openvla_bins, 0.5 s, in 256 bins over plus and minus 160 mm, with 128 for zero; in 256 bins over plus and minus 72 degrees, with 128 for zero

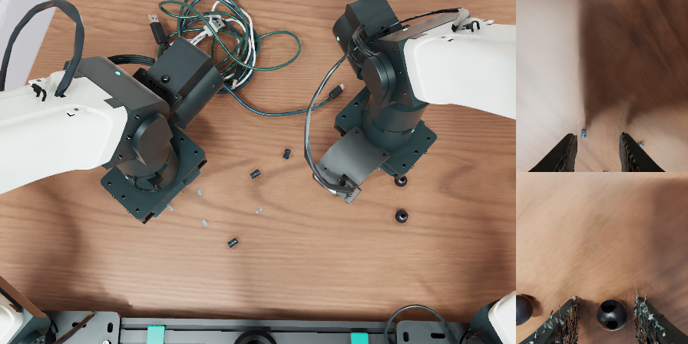R 150 -24 715, 2 33 95, -73 -64 23, 34. L -112 22 683, 3 31 95, 68 -70 21, 28. Camera 685, -1 -32 -95

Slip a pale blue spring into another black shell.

128 128 128 128 128 128 96 129 127 128 128 128 129 78
